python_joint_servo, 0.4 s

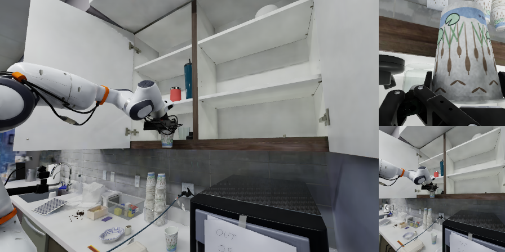R joints 1 -22 1 -111 32 141 -39, 611 67 707, 75 35 -56, -42 91 0, 83. Camera -60 -552 634, 82 56 12, 57 -82 -1
arm.servo_j([0.009, -0.391, 0.020, -1.943, 0.567, 2.462, -0.677])
arm.gripper.move(0.083)

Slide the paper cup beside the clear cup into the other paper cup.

arm.servo_j([0.122, -0.429, -0.057, -2.139, 0.751, 2.592, -0.941])
arm.gripper.move(0.082)
